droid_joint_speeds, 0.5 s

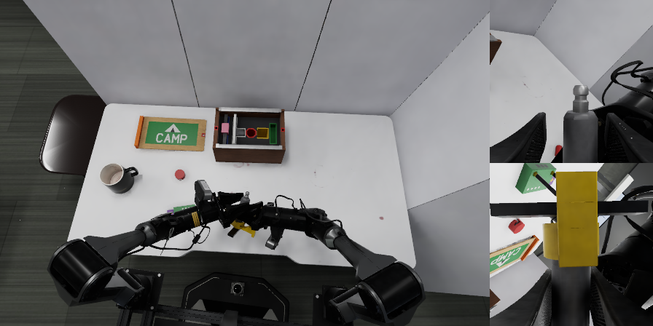R joints 31 94 -36 -72 -51 -93, 223 5 184, 13 93 -33, -60 34 72, 25. L joints -33 91 -27 39 -57 -55, 250 3 211, 40 -90 -15, -68 -41 61, 45. Camera 52 -18 996, 37 3 -93, 7 -100 0

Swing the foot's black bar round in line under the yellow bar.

[0.00, 0.00, 0.01, 0.01, 0.01, 0.00, 1.00, 0.00, 0.01, 0.00, -0.01, -0.02, 0.02, 0.98]
